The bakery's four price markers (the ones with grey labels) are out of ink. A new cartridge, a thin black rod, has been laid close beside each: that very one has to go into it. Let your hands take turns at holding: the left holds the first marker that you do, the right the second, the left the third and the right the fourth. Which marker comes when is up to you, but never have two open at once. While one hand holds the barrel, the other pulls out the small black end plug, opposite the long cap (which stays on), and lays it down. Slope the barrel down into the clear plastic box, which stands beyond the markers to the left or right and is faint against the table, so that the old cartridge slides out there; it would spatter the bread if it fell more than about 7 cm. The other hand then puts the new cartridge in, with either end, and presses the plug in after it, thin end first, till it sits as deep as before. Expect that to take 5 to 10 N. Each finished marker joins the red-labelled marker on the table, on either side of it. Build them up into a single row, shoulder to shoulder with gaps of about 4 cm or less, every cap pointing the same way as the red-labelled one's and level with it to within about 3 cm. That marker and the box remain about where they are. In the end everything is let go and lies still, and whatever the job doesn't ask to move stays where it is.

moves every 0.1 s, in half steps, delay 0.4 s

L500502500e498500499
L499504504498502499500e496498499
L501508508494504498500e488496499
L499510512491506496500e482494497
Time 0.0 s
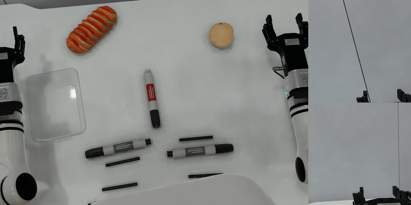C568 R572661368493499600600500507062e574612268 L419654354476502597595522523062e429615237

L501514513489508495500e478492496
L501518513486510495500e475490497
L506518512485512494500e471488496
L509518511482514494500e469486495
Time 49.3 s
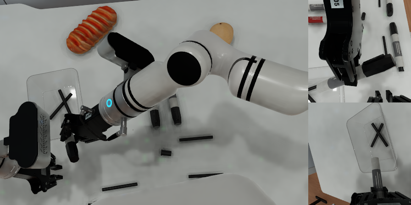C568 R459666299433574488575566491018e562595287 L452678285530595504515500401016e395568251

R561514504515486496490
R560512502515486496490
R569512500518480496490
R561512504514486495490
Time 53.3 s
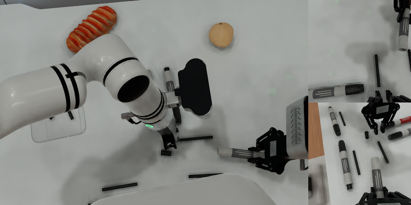C568 R552681294450586503514504599018e623581257 L512684306526597502509500400016e447584280

R516506499
R510504497
R506502499
R504502498
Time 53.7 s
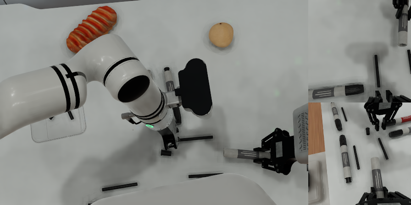C568 R555682294450586505510500599018e623581255 L512684306526597502509500400016e447584280

R504502498
R504502498
R504502498
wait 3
L504504501
L507510500
L508512503
L506512505
L508510503
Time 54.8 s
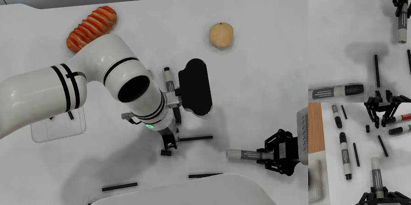C568 R557682294450586505510501599018e624581254 L513684306526597502509499400016e448584280

L508510503
L508512503
L508512503
L508510503
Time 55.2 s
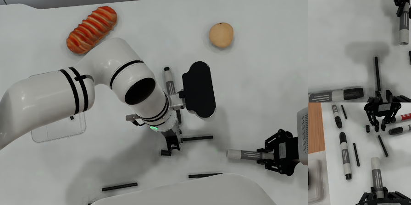C568 R557682294450586505510501599018e624581254 L514687306526597502509499400016e450585279

L509510504
L509510504
L508508503
L502506504
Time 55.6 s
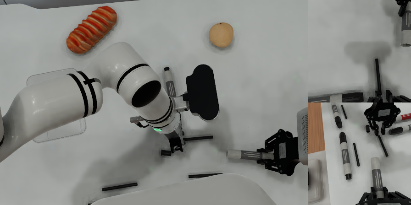C568 R557682294450586505510501599018e624581254 L516689305525597502509499400016e453587279

L500504503e502492504
L500504503e501490506
L495504506
L495504506
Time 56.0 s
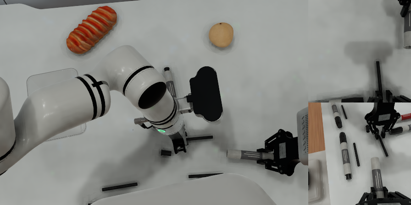C568 R557682294450586505510501599018e624581254 L518691306525597502509499400016e455588278

L498504503
L499506502
L499506502
L500500500
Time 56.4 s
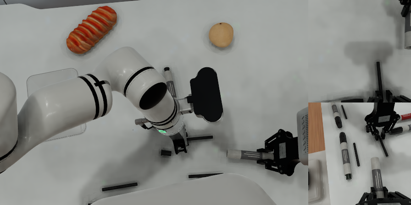C568 R557682294450586505510501599018e624581254 L518692306526597502509499400016e456587278

hold
hold
L498500503
L495502506502500501494
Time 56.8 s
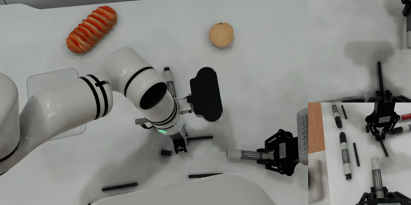C568 R557682294450586505510501599018e624581254 L518692306526597502509499400014e457587278

L493504507502500501494
L494504505502502501489
L498502503500500500492
hold
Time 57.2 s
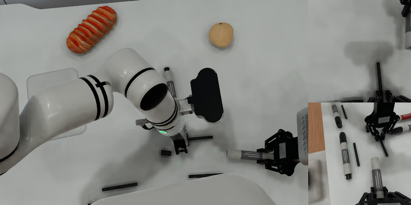C568 R557682294450586505510501599018e624581254 L518692306526597502509499400013e457587278

hold
hold
L490472497
L482444494500502500496
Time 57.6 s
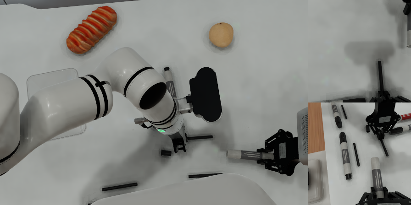C568 R557682294450586505510501599018e624581254 L518693307525597502509500400006e456587278

R473500503 L468450487503512500496
R454500506 L462470478500518500496
R441494510503496502490 L460480476499518502496
R460494508 L475486487500510500496
R468496504 L483494490500508500496
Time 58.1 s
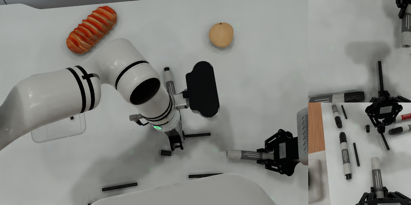C568 R557683294451587505511501599018e623581255 L515686306526597502508500400006e451583280

R469498505 L484496491500508500496
R469496505 L486496492
R475496504 L489498492498504499496
R479498502 L490498493
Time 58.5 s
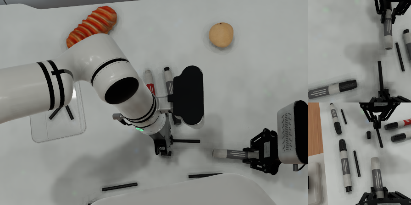C568 R549683295451587505511501599018e621582258 L509682302525597500497500400006e443580281

R477498501 L489498495500504500496
R478496504 L491496496
R478496504 L491498496500504500496
R484496501 L492498497
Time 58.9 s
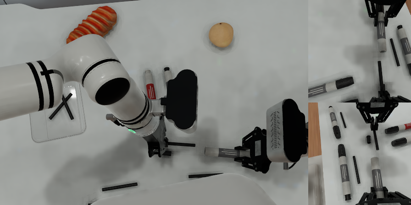C568 R545683295451587505511501599018e620583261 L506682301526597498493500400006e440579281

R488496499 L497500498
R494498498
R496498499
R494498501
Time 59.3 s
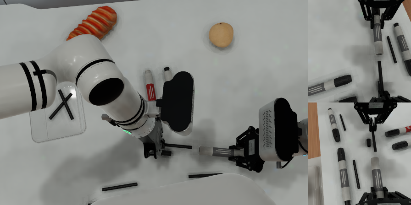C568 R542683296451587505510500599018e619584262 L504681300526597498490500400006e439579281

R494498501
hold
hold
hold
L508506499
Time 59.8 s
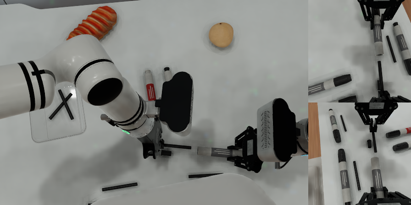C568 R541683296450587505510500599019e619584262 L504681300525597498490500400006e438579281

L518512496
L528508495
L530502499
L542498500
L550498499
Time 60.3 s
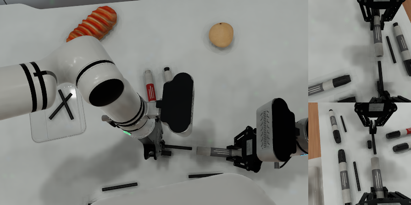C568 R541683296450587505510500600019e618585263 L505682299526597497490500400006e439579281

L557496497
L557498497
L534498500502500501514
L510498503502500501510
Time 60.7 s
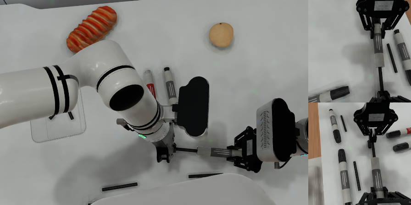C568 R541683296451587505510500600019e618585263 L512683298525597497490500400006e446580281

L499498504500500500506
hold
hold
hold
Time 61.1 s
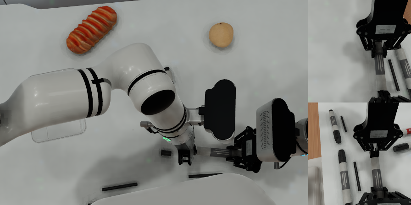C568 R541683296450587505510500600019e618585263 L521683297525597498490500400011e453581281

L469498505500500500508
L444496506500500500508
L438498507502500501505
L461500499
L471502499
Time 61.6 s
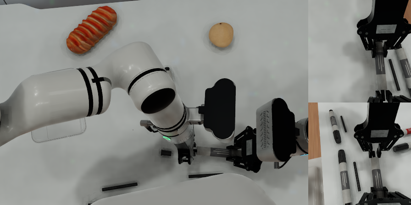C568 R541683296450587505510500600019e618585263 L520682298526597497490500401016e452581281

L471502499
L472502502
L477504501
L482502502
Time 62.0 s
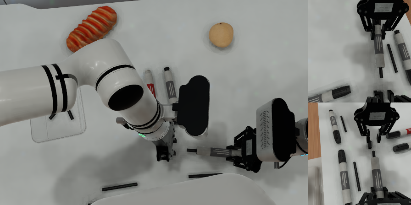C568 R541683296450587505510500600019e618585263 L510682299525597498490501400022e443580281

L483502500
L486502499
L487502498
L486502499
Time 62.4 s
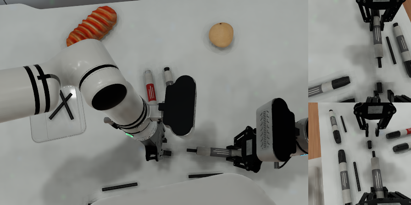C568 R541683296450587505510500600019e618585263 L505682299525597498490501400022e439579281

L490502500
hold
hold
hold
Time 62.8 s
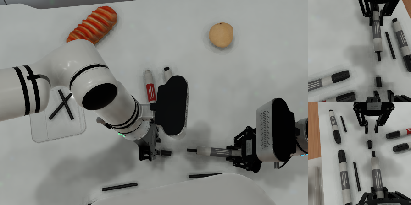C568 R541683296450587505510500600019e618585263 L502683299525597498490501400022e437579280

hold
L515526496
L530552497498502499500
L521536495
L504522501
L500522503
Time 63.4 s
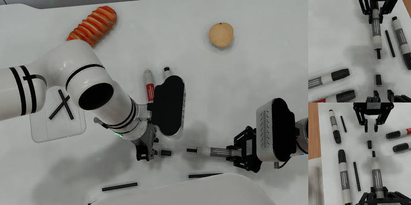C568 R541683296450587505510500600019e618585263 L501684299525597498490501400022e436580280

L501518498500500500491
L500508500500500500491
L500504500500500500481
L500502500500500500486
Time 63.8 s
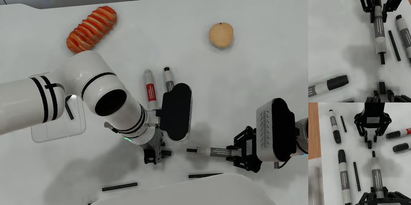C568 R541683296450587505510500600019e618585263 L505691299526597497489500401022e441585279

L501500498500500500489
L501500498500500500489
L501500498500500500489
L503480500
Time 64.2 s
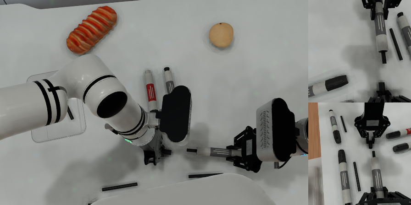C568 R541683296450587505510500600019e618585263 L504692299526597497489500401012e442586278

L503464500
L502460504
L503472502
L512480501500500497490
L516486499
L516488502500498497490
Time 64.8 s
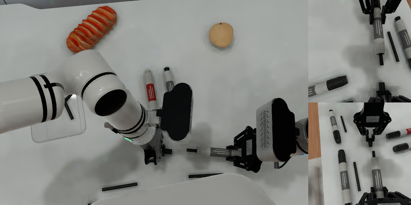C568 R541683296450587505510500600019e618585263 L505688299526597497489500401012e441584279

L514490501501500496490
L516490499
L514490501500498497490
L513490502
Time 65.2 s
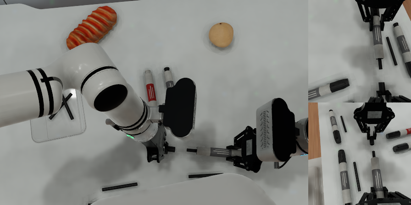C568 R541683296450587505510500600019e618585263 L506685299527596497490500401012e440581280

L508492499
L506496499
hold
hold
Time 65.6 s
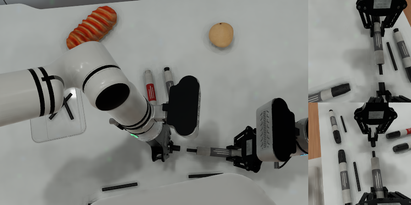C568 R541683296450587505510500600019e618585263 L509683299529596497490500400012e440581280

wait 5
L513502499
L527506497
L534504497
L533500499
L524498500
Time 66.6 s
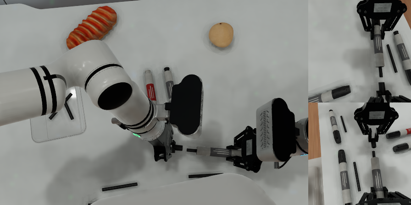C568 R541683296450587505510500600019e618585263 L510682299529596497490500400012e442581281

L520500500
L519500501
L520500500
L520498500
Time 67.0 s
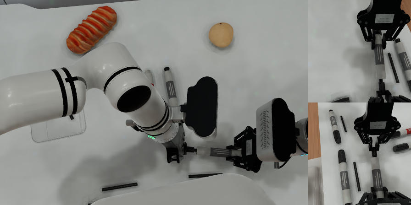C568 R541683296450587505510500600019e618585263 L517683298529596497490500400012e447582281

L518498498
L520496500
L520498500
L523496499
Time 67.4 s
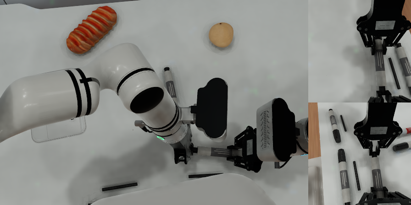C568 R541683296451587505510500600019e618585263 L520683298528596497490500400012e451582281

R496498499 L520496500
R493496500 L517494500
R491496499 L516494499
R491496499 L516494499
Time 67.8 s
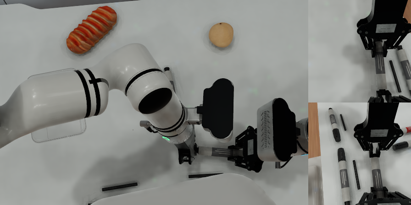C568 R542683296451587505510500600019e618584263 L522683298527596497490500400012e453582281

R491496499 L516494499
R491496499 L516494499
R491496499 L516494499
R491496499 L516494499
R491496499 L516494499
R491496499 L504494501
R491496499 L492494501
R494498498 L492496501500500497509
L494498501
L499498502501500498514
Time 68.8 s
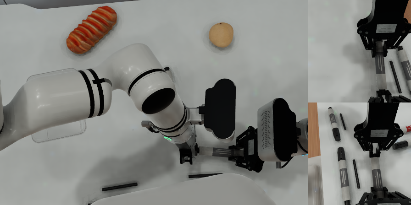C568 R542683296451587505510500600019e618584263 L522683298527596497490500400012e454582281

hold
hold
L496502502500500500492
L496502502502500501491
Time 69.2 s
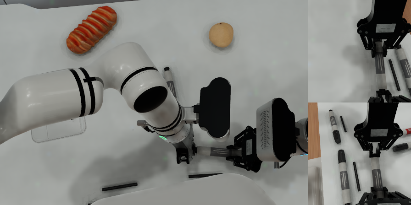C568 R541683296450587505510500599019e618585263 L521683298528596497490500400014e451582281

L497502500502500501494
hold
hold
hold
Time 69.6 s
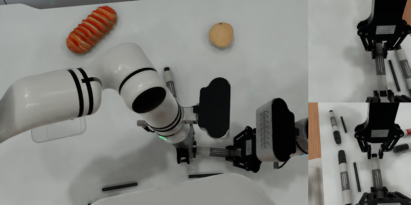C568 R540682296450586505510500600019e618585263 L521683298529596497490500400020e451582281

hold
L500500500500500500510
L500500500500500500510
L500500500500500500506
hold
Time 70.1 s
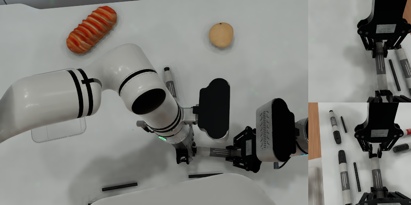C568 R541682296450586505510500600019e618585263 L521683298529596498490501401017e451582281

hold
hold
L474486491500496497507
L450472484499494494507
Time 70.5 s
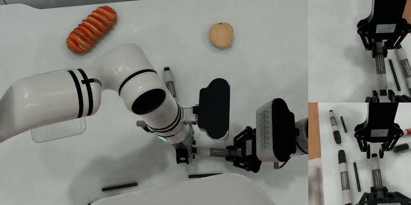C568 R541683296450586505510500600019e618585263 L521683298529596498490501401026e449581281

L458482487
R497498508500506500490 L494494471499496492500
R492496514499512502490 L513496455499492484500
R488494516500514503490 L511498447497492483500
R486494517500514503490 L511496447499492484500
R480494525498524503490 L514496439500488480500
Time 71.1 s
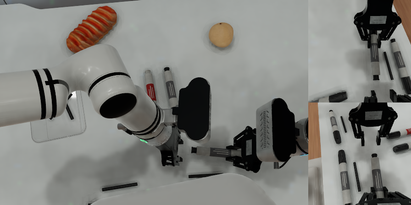C568 R541683296450587505511501599019e618585262 L514679295532595499493501400032e440580281

R476492537495534506490 L519496430499488477500
R481492523499518504490 L511498451499494487500
R482494519498520503490 L506498482
R478492531496532505490 Le497514490
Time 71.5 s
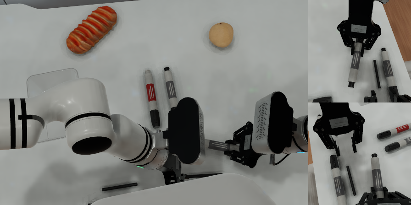C568 R540682300451587510524502597018e618586262 L517678286543590501502501400032e432583277

R471492536498534506490 Le497514490
R471494533495536506490
R471496533495536506490
R471496533496534505490
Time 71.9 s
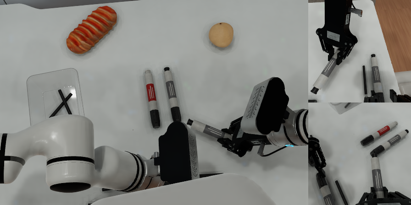C568 R537681306452586519544505590018e616589262 L518678278550587503505501400032e426588272

R469500532496534505490
R468500534495536506490
R469502532495536506490
R470502535495536506490
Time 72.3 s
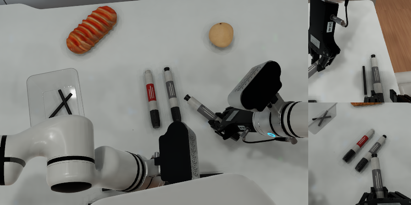C568 R533680315456585529567510573018e611597260 L519678278550587503506500400032e426589271

R467500535495536506490
R466500537496536505490
R467502535496536505490 Le497510493
R465504534495536506490 Le499510492
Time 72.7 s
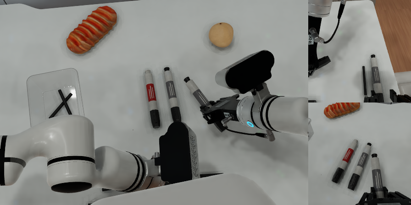C568 R529680323463584538585514551018e602606259 L519678278550587503506500400032e426589271

R472528522496522505490
R477550511498510503490
R490546503
R491528499e505492514
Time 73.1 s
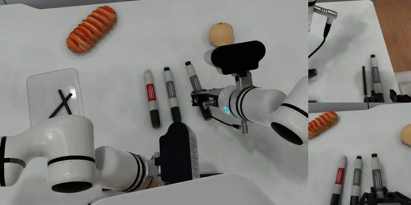C568 R525681331472585545595518524018e590612259 L519678278550587503505500400032e425590270

R493512500502498501514e511490515
R503498507503498500509
R501498506500500500507
R499498502
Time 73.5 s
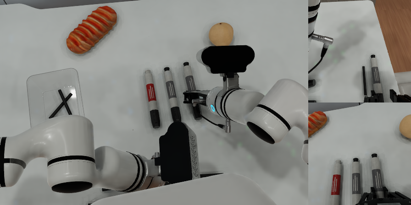C568 R523690333475585546597521516018e583615260 L519678278550587503506500400032e425591270

hold
hold
R503484492
R508472486
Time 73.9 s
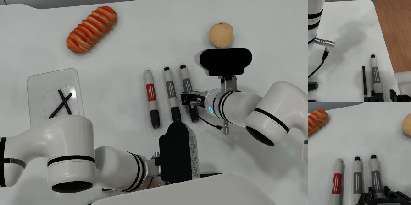C568 R522690333474585546596521517027e585613261 L519678278550587503506500400032e425591270

R509472484
R508482489
R506486492e519490508
R506486492e520488510
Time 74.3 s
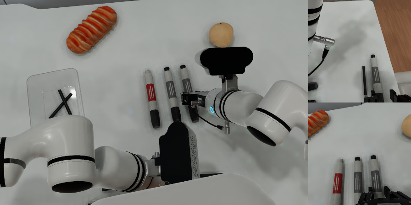C568 R522688332474585546596521517027e585613261 L519678278550587503506500400032e425591270

R506484495
R505486494
R501488491
R504490491
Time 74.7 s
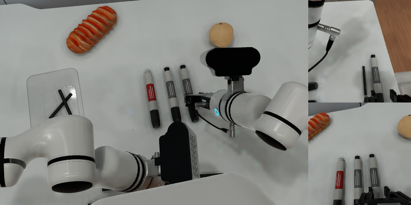C568 R524684330474585546596521516027e588612261 L519678278550587503506500400032e425591270

R503492492
R502498497e510492507
Re507494507
hold
